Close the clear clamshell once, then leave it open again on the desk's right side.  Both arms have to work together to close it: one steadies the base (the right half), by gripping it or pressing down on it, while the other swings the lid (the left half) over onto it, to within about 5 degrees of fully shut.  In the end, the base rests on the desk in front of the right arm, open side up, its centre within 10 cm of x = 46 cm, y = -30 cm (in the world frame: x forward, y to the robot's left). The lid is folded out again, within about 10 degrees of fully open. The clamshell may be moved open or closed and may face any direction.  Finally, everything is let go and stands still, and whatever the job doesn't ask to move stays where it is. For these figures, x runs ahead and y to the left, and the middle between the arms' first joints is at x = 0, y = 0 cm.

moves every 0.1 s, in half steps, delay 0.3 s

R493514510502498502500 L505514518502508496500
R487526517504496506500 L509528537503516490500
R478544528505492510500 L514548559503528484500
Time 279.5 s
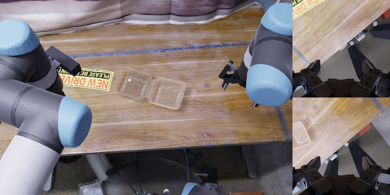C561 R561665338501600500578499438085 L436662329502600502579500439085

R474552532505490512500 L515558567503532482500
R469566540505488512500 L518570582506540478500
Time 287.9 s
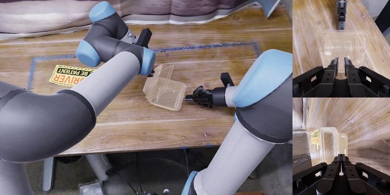C561 R535729374420553527550585483002 L499702386551584482468499405013

R490498503 L498496502
R494498504 L498496502
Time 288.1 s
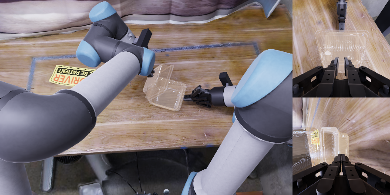C561 R533729374420553527550585483001 L499702386551584482468499405013

L498496502
L500496502
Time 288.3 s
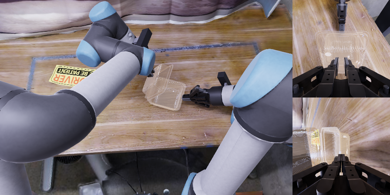C561 R532729375420553527550585483001 L499702386551584482468499405013

L500496502
hold
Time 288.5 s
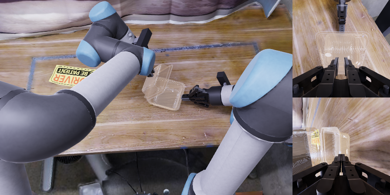C561 R532729375420553527550585483001 L499702386551584483468499405013

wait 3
R498498500 L502498496502500502500
R496498498502498500499 L507498492502498504500
R496498498 L525504486503498508500
L543512483503498512500
L551528482505500516500
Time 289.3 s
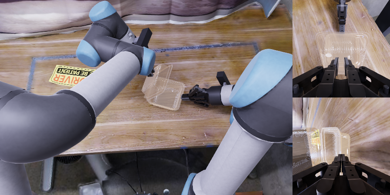C561 R531729375420553527550585483001 L499702386551585483469500405013

L547540483505500518500
L537546485503500512500
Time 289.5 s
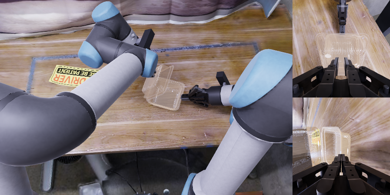C561 R531729375419553527550585484001 L501702385548586484469500405013

L529546488
L519540491
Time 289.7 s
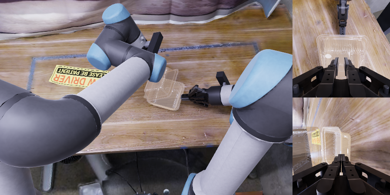C561 R531729375419553527550585484001 L506704383544589486469500405013

L513534493
L506524494
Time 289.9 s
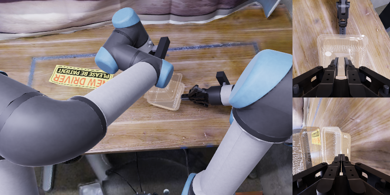C561 R531729375419553527550585484001 L509708382540591487469500405013

L504518494
L502512496
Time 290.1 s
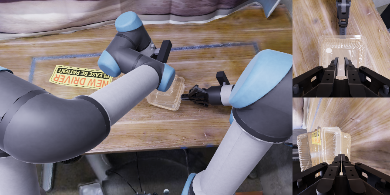C561 R531729375419553527550585484001 L511711382540591487470500405013

L502510496
L500510496
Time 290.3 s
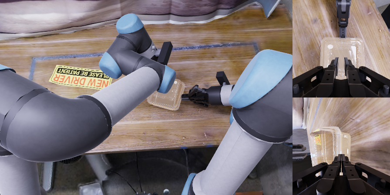C561 R531729375419553527550585484001 L511712382541591487470500405013

L500510496
L500506498
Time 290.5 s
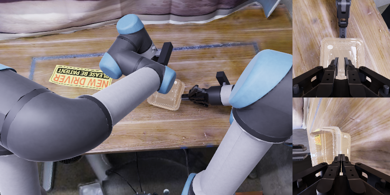C561 R531729375419553526550585484001 L512712382541591487470500405013

L500504498
L500504498
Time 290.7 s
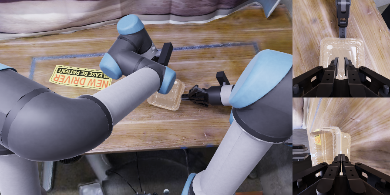C561 R531729375419553526550585484001 L512713381540591487470500405013

L500504498
L500504500
L500504500
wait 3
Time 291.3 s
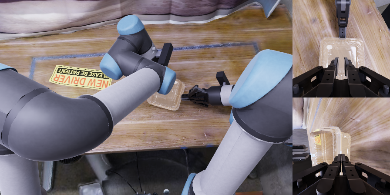C561 R531729375419553526550585484001 L512713381540591487470500405013

L490490503500500498525
L479478507500500496525
L449486516497500486523
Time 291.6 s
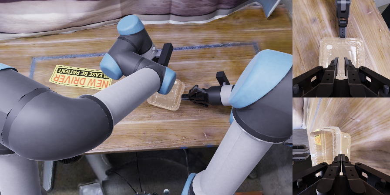C561 R531729375419553526550585484001 L512713381540591487470500405013

L426502525494500477511
L416522528490500471500
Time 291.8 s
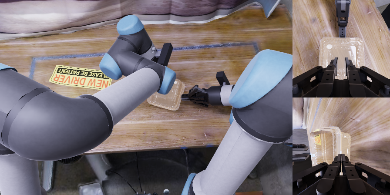C561 R531729375419553526550585484001 L511713382541590487469500405021

L424530524490500471500
L461542513494500477500
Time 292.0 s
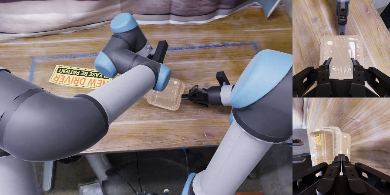C561 R531729375419553526550585484001 L506712383545588486469500405038

L492550503495500484500
L514548497497500490500
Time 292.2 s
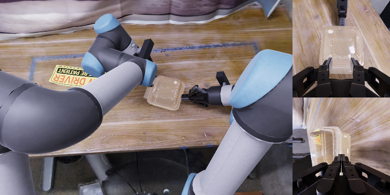C561 R531729375419553526550585484001 L499714385552583483469500405038

L512542495498500494500
L510524495
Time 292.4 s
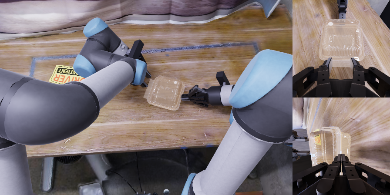C561 R531729375419553526550585484001 L495718387558579481469500405038

L508514495
R498490502495500488499 L504502498
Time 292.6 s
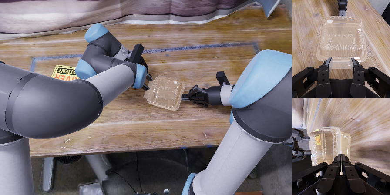C561 R531729375419553526550585484001 L497722386560577480469500405038

R494480504492500477499
R494470504487500461499 L496498500
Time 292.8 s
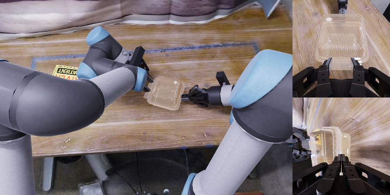C561 R531729375419553526550585484001 L498724386561577481469500405038

R494468504485500453499 L496496502
R492460505484500447499 L494494502
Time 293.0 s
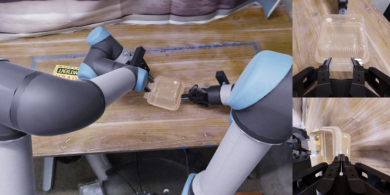C561 R531728375421556525554583482001 L498724386561577481469500405038

R489454507484500449499 L494490504
R481442509484500449499 L492488503500500498500
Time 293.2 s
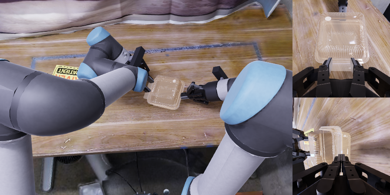C561 R530725375429567523563574479001 L498725386561577480469500405038

R475436510484500449499 L492486505
R465432513485500453499 L490488505497500486500
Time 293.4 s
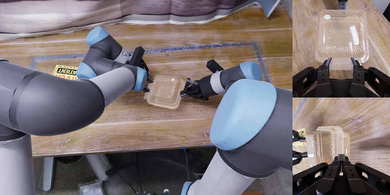C561 R529722375442579519575561475001 L497725386560577480469500405038

R459434515489500459499 L492488505494500475500
R453440519492500469499 L492492505492500469500
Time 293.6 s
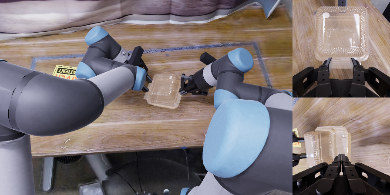C561 R528717376455588514584547473001 L496724386561577480470499405038

R451446518494500475499 L492494505492502471500
R451460516495500486499 L494496506494502475500
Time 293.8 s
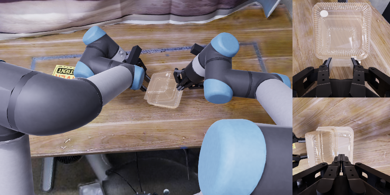C561 R525711377469595510590533471001 L495724386564574479470499405038

R455468517497500492499 L494496506494500477500
R473480510 L498496504497500488500
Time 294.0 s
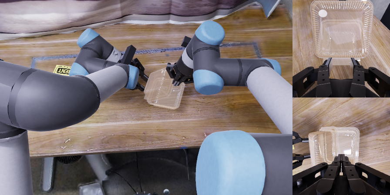C561 R521705378478597507593523470001 L494724387570568477470499405038

R490488505 L500494504
R514494497502500506499 L502494502502500502500
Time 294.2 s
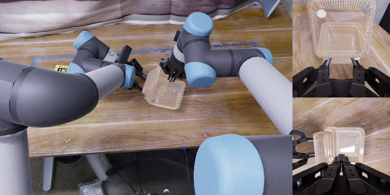C561 R516701380483598506594518470001 L493724387575562475469499405038

R529492494503500512499 L502496502504500504500
R539492491505502516499 L498498502
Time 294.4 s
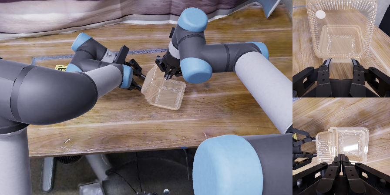C561 R514700380484598506594517470001 L492724387577559475469499405038

R541492489505502514499 L494502504
R529496494503502508499 L494498504
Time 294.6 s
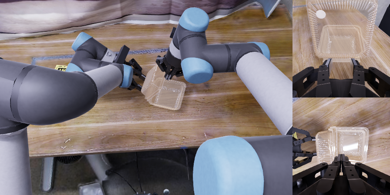C561 R515699380481598506593519470001 L492724387576560475469499405038

R514498499 L498498504
R504500504
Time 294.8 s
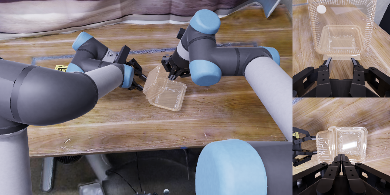C561 R518698379476597507592525470001 L492724387575561475469500405038

R504500502
R504500502
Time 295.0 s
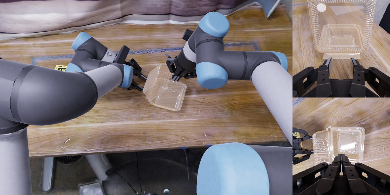C561 R521698378474596508591527470001 L492725388575561475469500405038

hold
R504500502
R504500502
R502500502
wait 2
R508498499502498502516 L488476501501498508479
R516496495502496504516 L476456504505498514479
R529498492503498508529 L467430506508498525481
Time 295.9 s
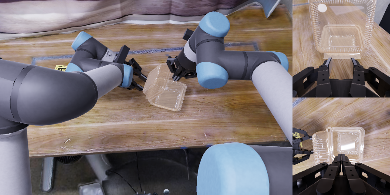C561 R521698378474596508591527470001 L492724388575561475469500405038

R537504489501498508517 L469422506510498529500
R551526484503500510513 L482416503510498531500
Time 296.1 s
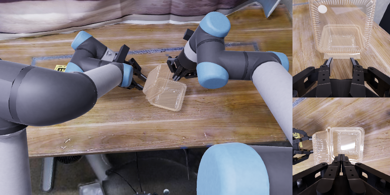C561 R522698378473596509591528471007 L491722388574563476469500405028

R560542480503500508500 L492420501508498529500
R547560483504500506500 L514418495508500527500
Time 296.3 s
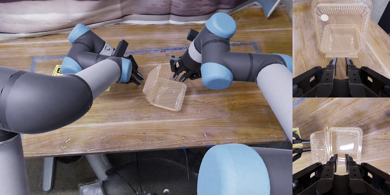C561 R524698377471595509591530472022 L488716389569569478470500405017

R527562490502500504500 L531416490508500527500
R506576496 L549422484508500527500
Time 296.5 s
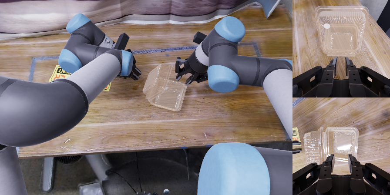C561 R529700376468594510590533472029 L486709389562576481471500404017

R500584500 L557432482508500527500
R494586502 L566456479508500527500
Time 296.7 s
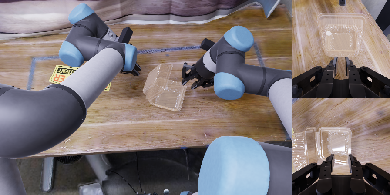C561 R533705374467594511589535473030 L487701389556581483471500404017

R494580502 L570476477508500525500
R488568501500500502496 L584498472506500525500
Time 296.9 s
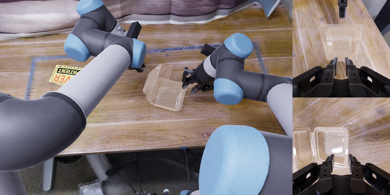C561 R534712374466593511589536473030 L491694387549586485471500404017

R484558501 L599504469506500525500
R482542501 L599510469506500523500
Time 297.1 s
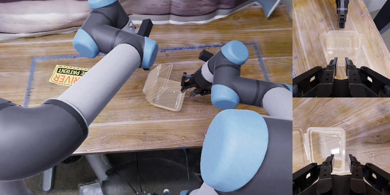C561 R534720374466593511589536473030 L497691385541590487471500404017

R484534501 L588514472507500519500
R490520501498500500474 L553528482503500510500
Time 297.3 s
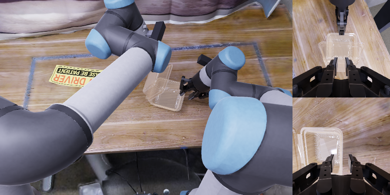C561 R533725375465593511589536473028 L505690383534593489471500404017

R494510500498500500474 L531540490
R496502498498500500475 L508552497
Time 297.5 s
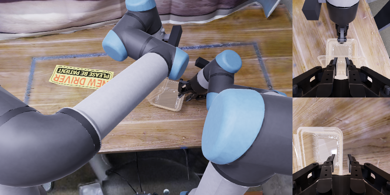C561 R531729375465593511589537473026 L514691380528596491471500404017

R496502498500500500489 L506556496
L502540498
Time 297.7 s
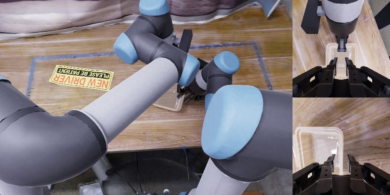C561 R531731375465593511589537472018 L519693379525596493471500404017

L500522498
L500508496
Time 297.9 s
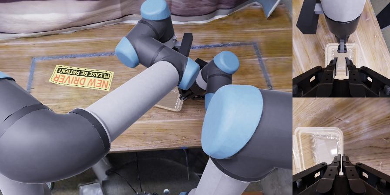C561 R531731375465593511589536472003 L519697379525596493471500404017

L500508496
L500508496
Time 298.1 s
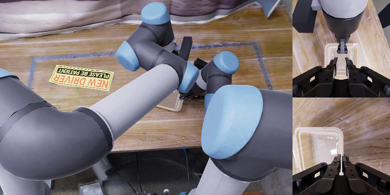C561 R531731375465593511589536472003 L519700379525596493471500404017

L498508498
L498508498
L500506498
L500504498
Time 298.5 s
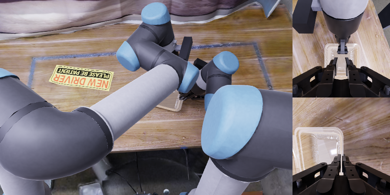C561 R530731375465593511589536472003 L520700379525596493471500404017

L500504498
L498504498
